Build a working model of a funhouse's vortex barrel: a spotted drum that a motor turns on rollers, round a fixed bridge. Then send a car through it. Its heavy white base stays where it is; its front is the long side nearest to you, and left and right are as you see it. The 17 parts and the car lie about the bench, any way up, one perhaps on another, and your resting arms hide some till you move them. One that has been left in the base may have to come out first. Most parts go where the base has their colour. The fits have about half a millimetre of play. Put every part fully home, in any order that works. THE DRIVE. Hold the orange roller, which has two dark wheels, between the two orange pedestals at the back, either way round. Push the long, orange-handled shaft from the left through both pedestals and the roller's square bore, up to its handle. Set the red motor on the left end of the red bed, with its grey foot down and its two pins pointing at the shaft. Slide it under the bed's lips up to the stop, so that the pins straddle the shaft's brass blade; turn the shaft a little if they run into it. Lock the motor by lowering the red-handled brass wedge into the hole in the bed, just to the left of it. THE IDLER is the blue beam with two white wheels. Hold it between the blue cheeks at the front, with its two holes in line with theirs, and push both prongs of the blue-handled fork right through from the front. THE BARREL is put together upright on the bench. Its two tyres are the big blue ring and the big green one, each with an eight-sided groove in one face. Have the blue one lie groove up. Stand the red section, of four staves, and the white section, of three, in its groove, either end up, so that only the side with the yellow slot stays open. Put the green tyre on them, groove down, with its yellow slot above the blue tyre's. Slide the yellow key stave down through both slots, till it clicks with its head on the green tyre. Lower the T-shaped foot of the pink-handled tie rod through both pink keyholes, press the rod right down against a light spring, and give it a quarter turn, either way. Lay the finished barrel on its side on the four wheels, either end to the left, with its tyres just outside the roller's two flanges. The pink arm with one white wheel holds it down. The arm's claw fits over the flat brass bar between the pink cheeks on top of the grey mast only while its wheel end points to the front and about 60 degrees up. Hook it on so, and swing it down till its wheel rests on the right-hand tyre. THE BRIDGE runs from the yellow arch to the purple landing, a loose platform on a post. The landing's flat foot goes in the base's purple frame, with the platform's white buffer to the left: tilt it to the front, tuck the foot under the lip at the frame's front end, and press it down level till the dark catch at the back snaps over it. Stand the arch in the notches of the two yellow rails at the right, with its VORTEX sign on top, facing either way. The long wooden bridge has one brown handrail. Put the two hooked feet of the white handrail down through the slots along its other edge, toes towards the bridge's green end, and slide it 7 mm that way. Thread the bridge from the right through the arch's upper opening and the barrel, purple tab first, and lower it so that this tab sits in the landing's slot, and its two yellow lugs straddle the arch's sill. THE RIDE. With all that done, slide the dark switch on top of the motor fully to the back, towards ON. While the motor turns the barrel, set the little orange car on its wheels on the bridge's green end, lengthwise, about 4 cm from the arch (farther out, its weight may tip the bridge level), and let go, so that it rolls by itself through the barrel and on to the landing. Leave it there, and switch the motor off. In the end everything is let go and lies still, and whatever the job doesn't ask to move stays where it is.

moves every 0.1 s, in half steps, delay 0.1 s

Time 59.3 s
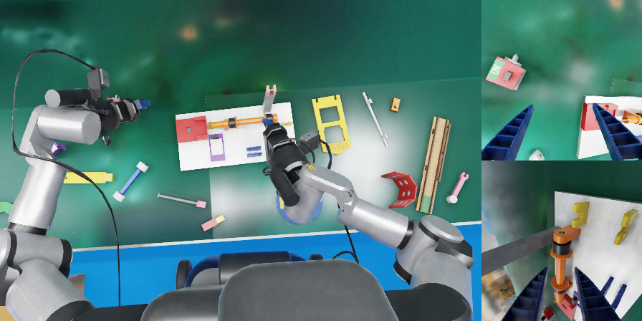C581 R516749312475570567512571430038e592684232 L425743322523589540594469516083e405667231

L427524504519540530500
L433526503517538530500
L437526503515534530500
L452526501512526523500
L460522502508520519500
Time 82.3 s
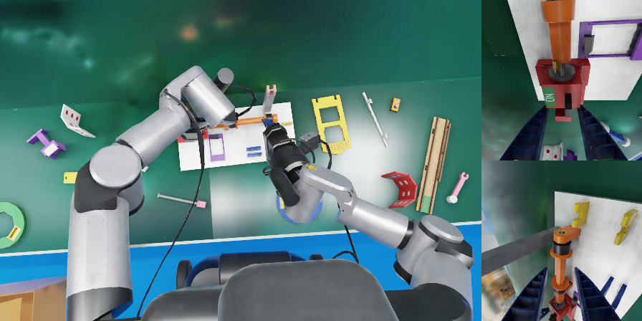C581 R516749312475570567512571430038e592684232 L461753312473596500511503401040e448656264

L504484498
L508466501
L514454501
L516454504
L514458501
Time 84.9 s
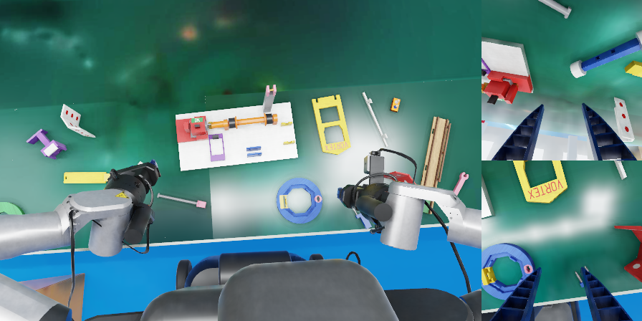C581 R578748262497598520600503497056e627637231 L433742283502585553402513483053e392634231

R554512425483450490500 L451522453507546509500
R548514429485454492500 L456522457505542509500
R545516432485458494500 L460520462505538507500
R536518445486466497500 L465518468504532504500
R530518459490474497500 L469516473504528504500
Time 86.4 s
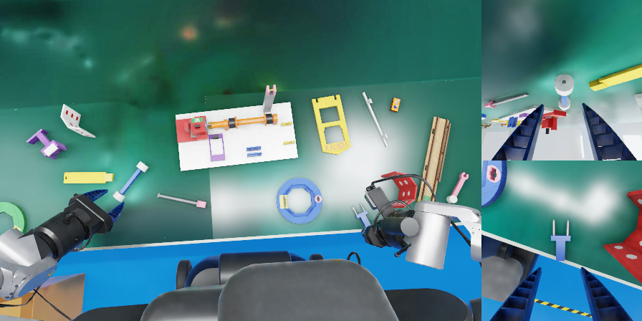C581 R591753242499600504590499544056e630630227 L413753263535580549420499560053e385634212

L504500502
hold
hold
L506494503499488494500
L507488507499476490500
L507484507499464486500
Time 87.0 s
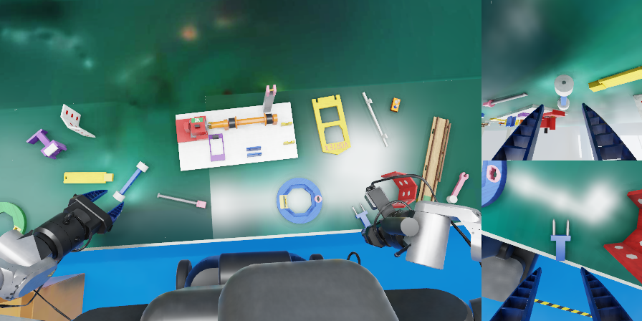C581 R591753242499600504590499544056e630630227 L414752264534578552415502553053e385634211

L509482507498456482500
L513482507496450479500
L511482511498446480500
L513484511498446478500
L513488509498446478500
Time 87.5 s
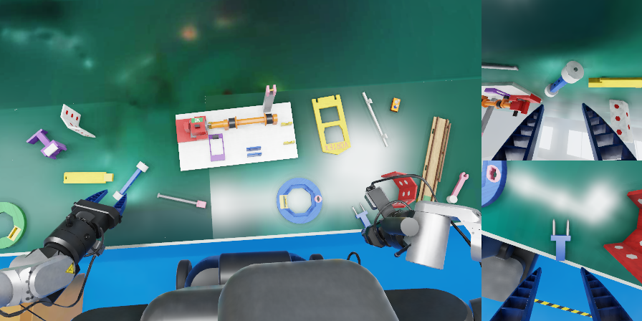C581 R591753242499600504590499544056e630630227 L416748267521575563402520509053e385635208

L517488510498446478500e501516490
L517490510496446477500e501520490
L515492510498446478500
L517492510498446478500
L517494510498446478500
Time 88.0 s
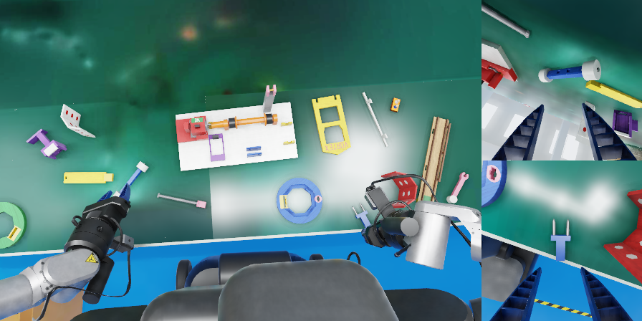C581 R591753242499600504590499544056e630630227 L419745269501574567416537460053e386640207

L517494514498446478500
L519496514500448478500
L518494516500448478500
L517498514498446478500
L516496516500446478500
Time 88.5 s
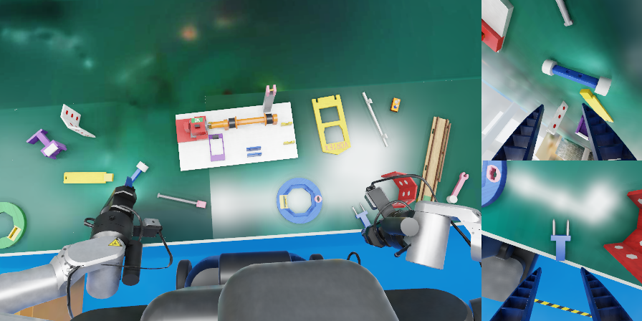C581 R591753242499600504590499544056e630630227 L421745271482577561455549425053e388649211

L518500516500448478500
L518500516500448478500
L516502516500446478500
L514504516498446478500
L514504516498446480500
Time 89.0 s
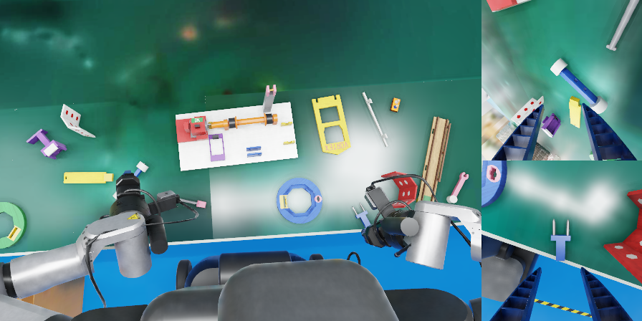C581 R591753242499600504590499544056e630630227 L425746273471582550502552415053e393659215

L514504518500446480500
L516508516500446478500e529542511
L512510515498446480500
L511514511498448480500
L511514511500452482500
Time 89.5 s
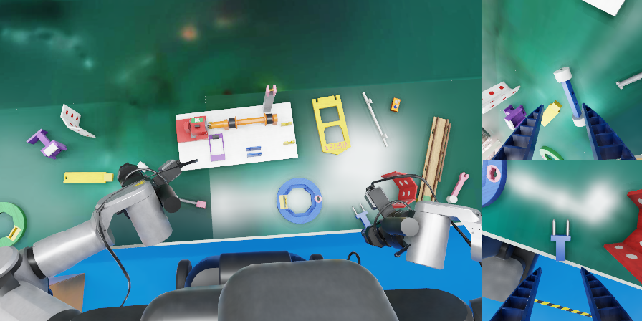C581 R591753242499600504590499544056e630630227 L429749276468590530557544431053e400669220

L509512509499462486500
L509512509499470488500
L503506506499484494500
hold
hold
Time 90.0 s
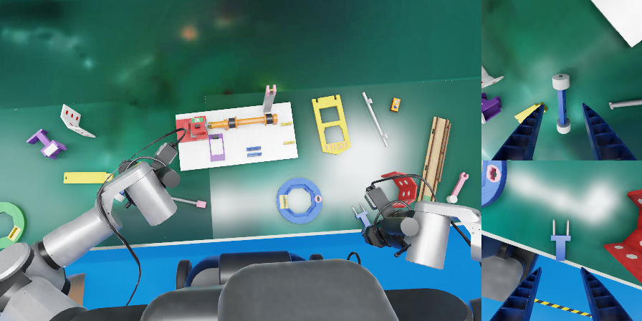C581 R591753242499600504590499544056e630630227 L430751278469592523574538444053e404673222

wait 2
L498504504490498495495
L495510508481496492495
L490512517471494489487
L492516517463494486489
L488518521465494486494
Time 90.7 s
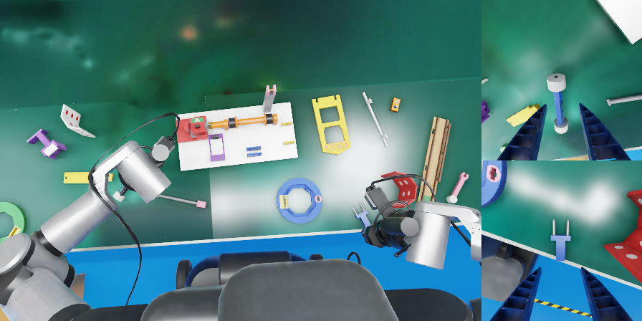C581 R591753242499600504590499544056e630630227 L429754279477597501578519440039e407672229

L488524519467494488500
L489528511475494491500e533490550
L493528507483496494500e528492539
L490528501490498499500
L496526498
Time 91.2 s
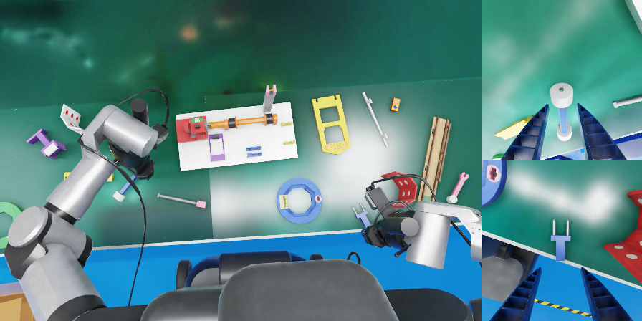C581 R591753242499600504590499544056e630630227 L426761281484597480580501440039e414671239

L497520494
L496516496
L496510496500502500484
L498504496500502500484
L498502498500500500469
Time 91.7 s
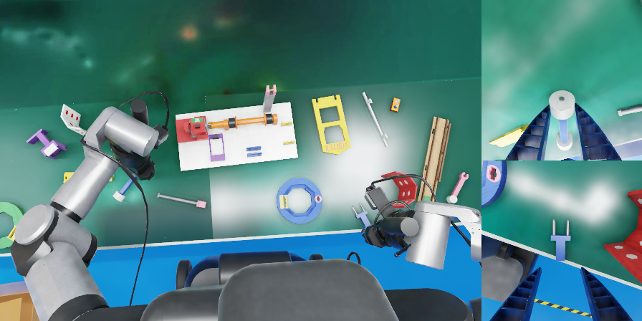C581 R591753242499600504590499544056e630630227 L426764281485597480580500440024e416672240

L496502498500500500476
L496502500500500500489
L496502500500500500489
L496502498500500500489
hold
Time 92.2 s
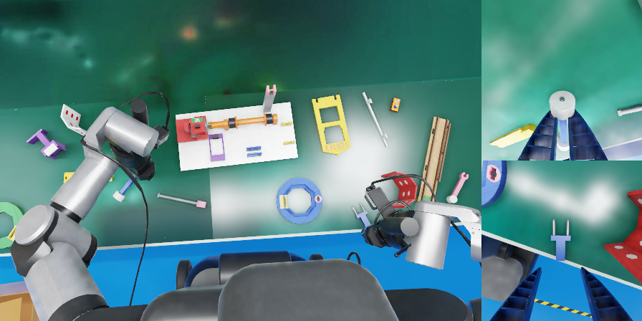C581 R591753242499600504590499544056e630630226 L426764281485597480580500440012e416672240

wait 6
R500512498510500505493
R500524496519502510493
R506536485519504510488
R509542487519504510492
R501542490513502507500
R499538492506502505500
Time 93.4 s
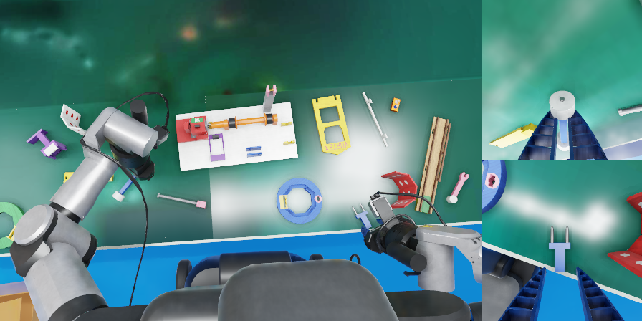C581 R591761242491597522590499543043e631634220 L426764281485597480580500440012e416672240

R496526502
R498518504
R495510506500500500483
R496504504500498500483
R497500506502498500465
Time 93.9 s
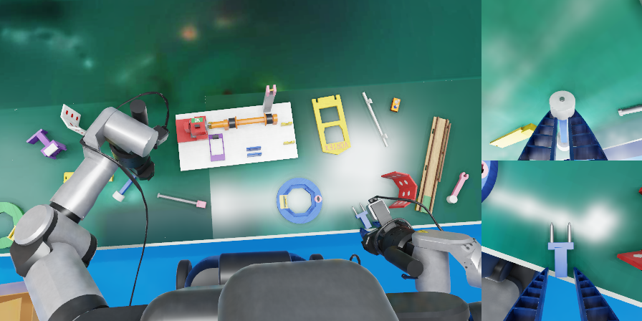C581 R591765242490597522591500542027e631638219 L426764281485597480580500440012e416672240

R498500504500500500473
R498500502500500500486
R500500502500500500485
R498502502500500500485
hold
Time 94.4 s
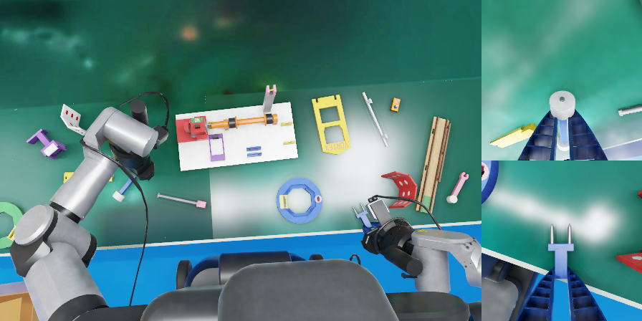C581 R591765242490597523591500542016e631638219 L426764281485597480580500440012e416672240

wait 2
R496490504 L502486500500498502490
R494478503500502502490 L502472500
R478468514502506504490 L515454514500488500490
R465468523504512504490 L525442529500478500490
R432472535503518506490 L547434549502466498490
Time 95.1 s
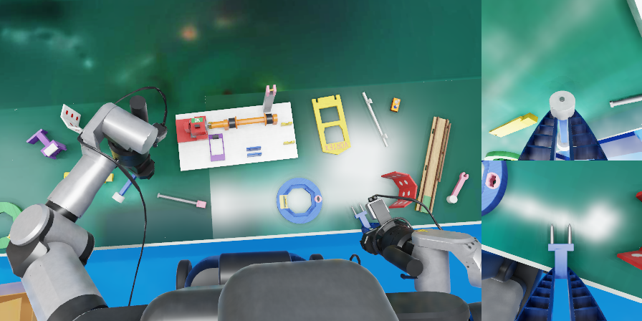C581 R586760243489597523593501538016e630638220 L428756282486596477585500448012e417670243

R411478541501520510490 L562434557502454498490
R382486550503520514490 L572442564502448500490
R380492556503522512490 L576450564500444500490e560464563
R372494555501518510490 L580456561500444498490e558460556
R373494557501514508490 L572458558502444500490
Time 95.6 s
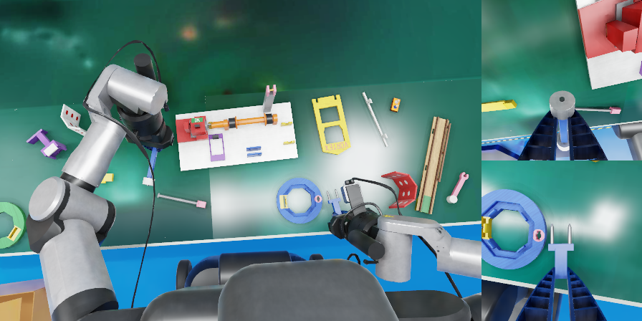C581 R565758252488596525598507520016e625650225 L444744295497596474600500490012e427665254

R371494557503510506490 L575466548502444500490
R376494555504508502490 L576470542500444500490
R374494553504506498490 L575474532500442498490
R374494555506504497490 L574478526502442498490
R380494552509500495490 L571484515502444498490
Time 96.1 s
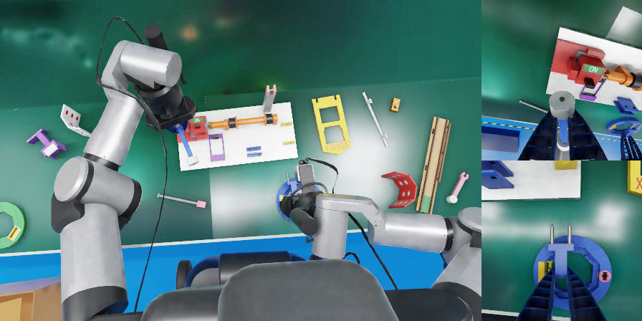C581 R532757266491596528599506511016e602673238 L464736306512597477587501550012e439660261

R391494547511498493490 L573488510500446498490
R412494537509498493490 L570496499500444498490
R429496529507498495490 L569500491500444500490
R462498518506500497490 L566506481500446500490e482532476
R485498506 L567510477502446498490e483534472
